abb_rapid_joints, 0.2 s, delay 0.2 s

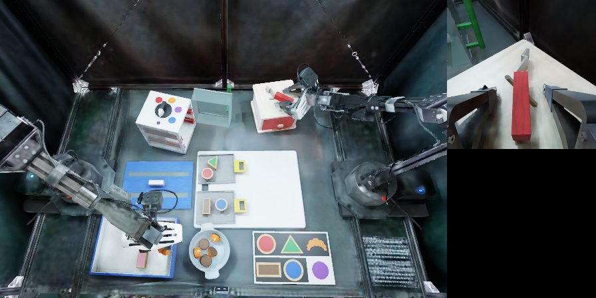R joints -63 -5 55 -59 -32 40, 298 -203 122, 45 74 -50, 85 -53 -1, 49. L joints -30 5 23 1 61 -127, -190 174 95, 0 0 -100, -10 100 0, 25. Camera -255 -14 878, 42 1 -91, 1 -100 -1
T_ROB_R: MoveAbsJ [-62.8,-5.0,55.2,-59.2,-31.8,40.2], vmax, fine, tool0;
T_ROB_R: g_MoveTo 48.6;
T_ROB_L: MoveAbsJ [-30.1,4.8,22.9,0.5,61.4,-127.1], vmax, fine, tool0;
T_ROB_L: g_MoveTo 24.9;

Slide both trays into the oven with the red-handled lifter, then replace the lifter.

T_ROB_R: MoveAbsJ [-62.9,-5.8,55.3,-60.6,-31.6,40.7], vmax, fine, tool0;
T_ROB_R: g_MoveTo 49.4;
T_ROB_L: MoveAbsJ [-22.2,9.2,16.0,0.4,64.0,-122.0], vmax, fine, tool0;
T_ROB_L: g_MoveTo 13.6;
